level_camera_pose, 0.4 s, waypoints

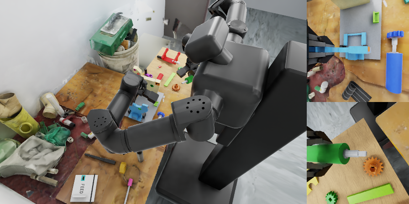R 275 989 900, 14 99 9, -57 1 82, 44. L -130 884 618, -24 97 8, -37 -1 -93, 12. Camera 1028, 0 82 58, 100 0 0
R569747475514599509443501582044 L467721405476597508463499407012

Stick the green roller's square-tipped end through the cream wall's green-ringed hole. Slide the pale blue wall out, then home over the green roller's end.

R565742461503599486479514597000 L464720396476597509463499407000
